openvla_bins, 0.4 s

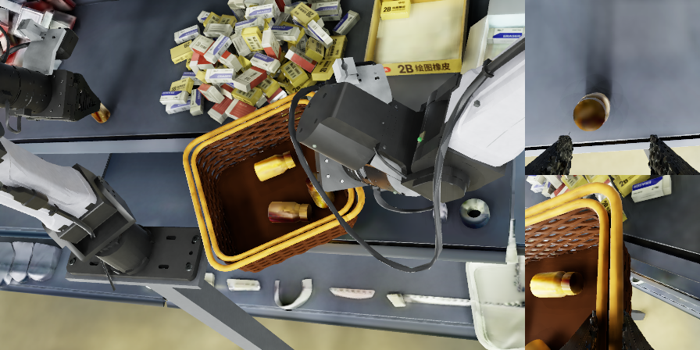R 85 -30 755, -26 -10 96, 96 -14 24, 13. L -272 -106 967, 44 7 90, 89 6 -44, 48. Camera 699, -36 -47 -81

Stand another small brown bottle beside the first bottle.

128 128 128 128 128 128 0 157 129 99 139 136 143 134
